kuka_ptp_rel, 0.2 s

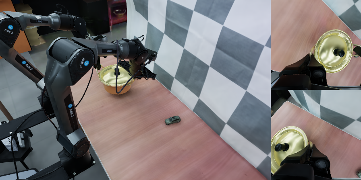R joints 14 96 -65 27 44 -33, 350 25 117, 27 41 -87, 59 -79 -19, 8. L joints 15 71 -44 -11 57 -13, 234 184 118, 25 -12 -96, 53 -81 24, 6. Camera -15 -541 645, 40 63 -67, 85 -53 0

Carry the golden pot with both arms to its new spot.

R: PTP_REL {A1 -0.93, A2 -4.97, A3 5.75, A4 -2.69, A5 -2.79, A6 6.10}
R: GRIP(0.0)
L: PTP_REL {A1 -1.31, A2 1.07, A3 -0.85, A4 -1.28, A5 0.68, A6 5.38}
L: GRIP(0.0)
